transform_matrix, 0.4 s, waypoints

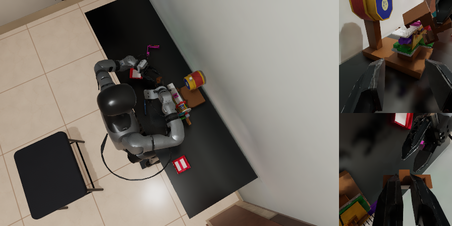R 234 132 158, 5 72 -69, 20 67 71, 12. L 252 200 121, 54 -84 -9, -84 -54 0, 47. Camera 87 -322 1257, 12 25 -96, 90 -44 0
right matrix: -0.979 0.197 0.045 0.234 0.169 0.675 0.719 0.132 0.111 0.711 -0.694 0.158; gripper: 0.012
left matrix: 0.046 -0.843 0.536 0.252 -0.077 -0.538 -0.840 0.200 0.996 -0.003 -0.089 0.121; gripper: 0.047

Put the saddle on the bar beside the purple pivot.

right matrix: -0.855 0.517 0.046 0.246 0.373 0.551 0.746 0.137 0.360 0.655 -0.664 0.170; gripper: 0.000
left matrix: 0.046 -0.843 0.535 0.252 -0.076 -0.537 -0.840 0.200 0.996 -0.002 -0.089 0.121
